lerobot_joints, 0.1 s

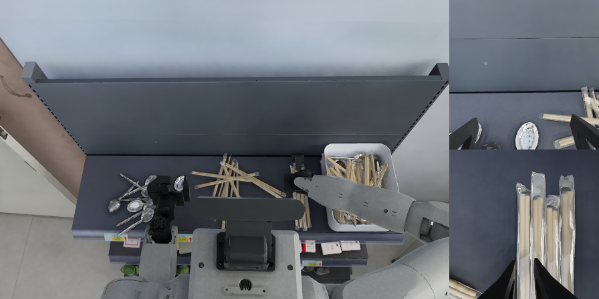R joints -53 -55 92 107 -114 -18 -54, 499 -201 18, 37 1 -93, 1 -100 0, 18. L joints -30 3 2 -127 5 25 0, 455 232 151, 95 -2 -32, -2 -100 2, 89. Camera -48 19 1330, 46 3 -89, 2 -100 -2
{"right_j1.pos": -53.0, "right_j2.pos": -54.9, "right_j3.pos": 92.2, "right_j4.pos": 106.8, "right_j5.pos": -113.7, "right_j6.pos": -17.6, "right_j7.pos": -54.5, "right_grip.pos": 20, "left_j1.pos": -30.0, "left_j2.pos": 3.3, "left_j3.pos": 2.0, "left_j4.pos": -126.6, "left_j5.pos": 5.0, "left_j6.pos": 25.4, "left_j7.pos": -0.2, "left_grip.pos": 99}

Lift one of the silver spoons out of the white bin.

{"right_j1.pos": -53.9, "right_j2.pos": -56.3, "right_j3.pos": 91.5, "right_j4.pos": 109.3, "right_j5.pos": -114.8, "right_j6.pos": -18.3, "right_j7.pos": -55.6, "right_grip.pos": 20, "left_j1.pos": -30.0, "left_j2.pos": 3.3, "left_j3.pos": 2.0, "left_j4.pos": -126.6, "left_j5.pos": 5.0, "left_j6.pos": 25.4, "left_j7.pos": -0.2, "left_grip.pos": 99}
